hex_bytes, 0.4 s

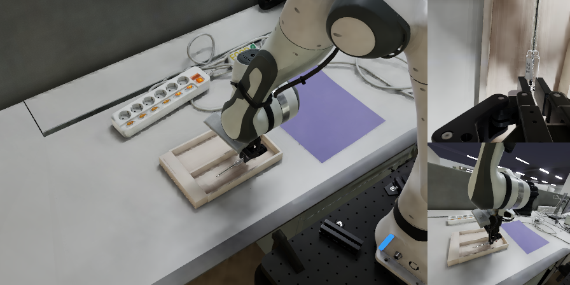R 82 1084 850, 0 100 0, -63 0 78, 13. Camera 1115, 0 77 64, 100 0 0

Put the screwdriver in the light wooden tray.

7FC7FD80D7F17FB7FB9C4
